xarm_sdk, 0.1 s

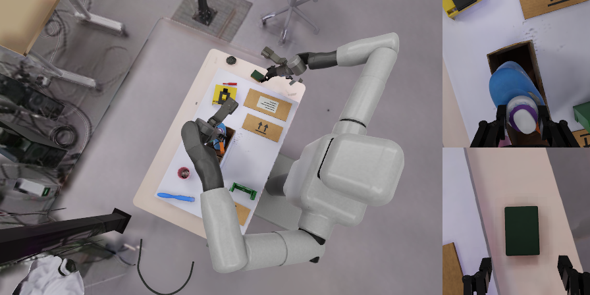R 358 -483 52, 48 -12 -87, -23 -97 0, 70. L 417 -20 338, -9 -34 -94, -97 26 -1, 33. Camera 313 192 1240, 8 -17 -98, -91 -42 0
right.set_servo_cartesian([358.0, -483.5, 51.7, 179.9, -29.8, -13.2])
right.set_gripper_position(825)
left.set_servo_cartesian([416.8, -20.0, 337.9, -179.6, -20.7, -105.2])
left.set_gripper_position(387)

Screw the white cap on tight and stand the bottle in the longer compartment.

right.set_servo_cartesian([358.0, -483.5, 51.7, 179.8, -29.8, -13.2])
left.set_servo_cartesian([416.8, -18.4, 312.9, -179.9, -20.3, -110.9])
left.set_gripper_position(0)
